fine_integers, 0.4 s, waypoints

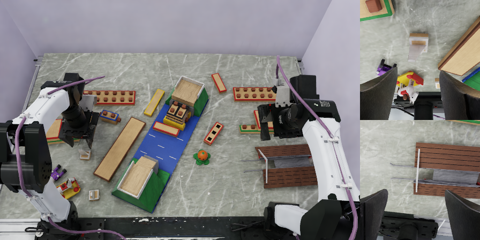R 243 -312 185, 42 6 -91, 11 -99 -1, 78. L 272 300 81, 4 0 -100, -9 -100 -1, 57. Camera -189 9 974, 52 -4 -85, -2 -100 3
24342,-31245,18545,-30308,-1716,-6742,7817,27150,29964,8092,-31326,1424,-560,5689

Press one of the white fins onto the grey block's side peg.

24335,-31246,18533,-30323,-1719,-6723,7882,26288,30280,7662,-31539,1570,-149,5786
